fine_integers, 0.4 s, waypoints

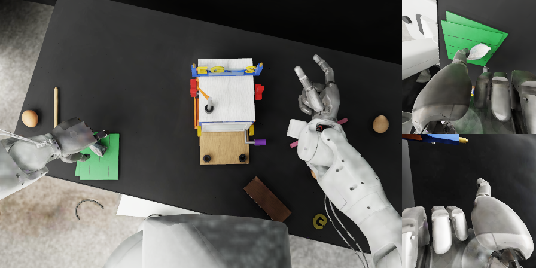R 597 -138 188, 61 79 3, -63 47 62, 93, tips -62 -44 199, -62 -158 197, -24 -78 96, -5 -82 91, 16 -87 80. L 281 381 54, 1 2 -100, 93 -37 0, 60, tips -51 61 200, -51 133 200, -25 77 99, -5 79 94, 14 83 85. Camera 245 48 1012, 15 4 -99, 24 -97 0
59693,-13825,18781,-2044,16652,12256,9300,-6163,-4428,19853,-6223,-15778,19700,-2425,-7768,9641,-455,-8168,9133,1614,-8734,8039,28054,38136,5441,-25886,-17580,-330,6047,-5143,6141,19975,-5142,13347,20001,-2537,7684,9927,-528,7929,9401,1364,8295,8461

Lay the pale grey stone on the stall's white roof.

59693,-13825,18781,-2044,16652,12256,9300,-6163,-4428,19852,-6223,-15778,19700,-2425,-7768,9641,-455,-8168,9134,1614,-8734,8038,28265,38382,1933,-26272,-17034,-396,6170,-5143,6143,19975,-5142,13347,20001,-2537,7684,9927,-528,7929,9401,1364,8295,8461
